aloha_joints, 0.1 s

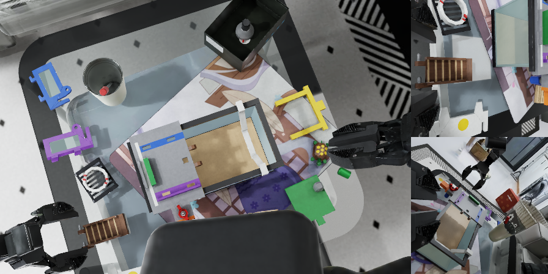R joints -46 -113 96 -130 -78 -7 40, 218 -256 297, 29 83 -47, 64 -53 -55, 16. L joints -20 69 -67 -85 18 -21 -41, 249 256 53, -2 -69 -72, -100 2 0, 68. Camera 130 16 1174, 20 -7 -98, -33 -94 0
[-0.342, 1.210, -1.168, -1.476, 0.318, -0.371, -0.723, 0.82, -0.795, -1.976, 1.675, -2.261, -1.353, -0.114, 0.704, 0.19]

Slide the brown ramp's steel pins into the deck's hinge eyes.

[-0.337, 1.197, -1.171, -1.436, 0.311, -0.402, -0.726, 0.82, -0.795, -1.976, 1.675, -2.261, -1.353, -0.114, 0.704, 0.19]
